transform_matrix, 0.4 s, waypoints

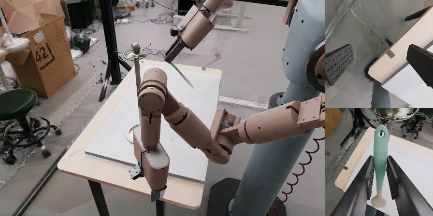R 477 57 390, 57 26 -78, 41 -91 0, 18. L 437 412 143, 5 0 -100, 66 -75 3, 82. Camera 286 791 769, 22 -75 -63, -96 -28 0
right matrix: 0.713 0.412 0.568 0.477 0.321 -0.911 0.258 0.057 0.624 -0.001 -0.782 0.390; gripper: 0.018
left matrix: 0.746 0.664 0.052 0.437 0.665 -0.747 0.003 0.412 0.040 0.032 -0.999 0.143; gripper: 0.082

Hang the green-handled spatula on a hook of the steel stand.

right matrix: 0.711 0.413 0.569 0.480 0.323 -0.911 0.257 0.057 0.624 0.001 -0.781 0.386; gripper: 0.000
left matrix: 0.746 0.664 0.051 0.438 0.665 -0.747 0.002 0.412 0.039 0.033 -0.999 0.143
